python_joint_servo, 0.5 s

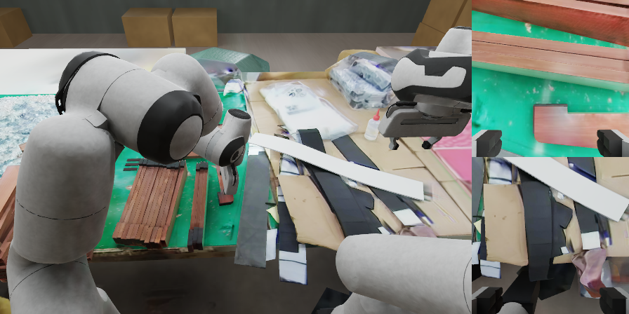R joints -9 -35 -16 -147 -10 111 25, 320 -470 366, -3 2 -100, 1 -100 -2, 78. L joints -56 25 23 -124 -2 143 -86, 464 17 105, 1 17 -99, 99 12 3, 78. Camera -218 24 800, 76 -5 -65, -6 -100 1
right.servo_j([-0.161, -0.613, -0.281, -2.561, -0.167, 1.931, 0.444])
right.gripper.move(0.078)
left.servo_j([-0.985, 0.441, 0.397, -2.170, -0.041, 2.489, -1.495])
left.gripper.move(0.078)

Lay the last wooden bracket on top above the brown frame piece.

left.servo_j([-1.045, 0.496, 0.433, -2.174, 0.016, 2.527, -1.591])
